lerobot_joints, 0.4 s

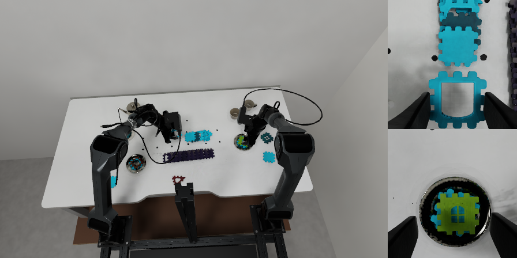R joints -2 110 -66 23 49 -89, 357 -275 66, 9 28 -96, 94 -34 -1, 67. L joints -20 125 -90 -31 50 85, 407 55 65, 5 -44 -90, -100 -6 -3, 51. Camera -161 -19 1024, 52 -1 -86, -7 -100 -2
{"right_j1.pos": -2.5, "right_j2.pos": 110.2, "right_j3.pos": -65.5, "right_j4.pos": 23.3, "right_j5.pos": 49.0, "right_j6.pos": -89.2, "right_grip.pos": 67, "left_j1.pos": -19.6, "left_j2.pos": 124.8, "left_j3.pos": -89.8, "left_j4.pos": -31.1, "left_j5.pos": 50.0, "left_j6.pos": 84.5, "left_grip.pos": 51}

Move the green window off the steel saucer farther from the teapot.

{"right_j1.pos": -2.9, "right_j2.pos": 110.9, "right_j3.pos": -64.8, "right_j4.pos": 23.6, "right_j5.pos": 47.5, "right_j6.pos": -91.2, "right_grip.pos": 67, "left_j1.pos": -20.0, "left_j2.pos": 125.5, "left_j3.pos": -90.0, "left_j4.pos": -31.4, "left_j5.pos": 50.2, "left_j6.pos": 84.6, "left_grip.pos": 41}
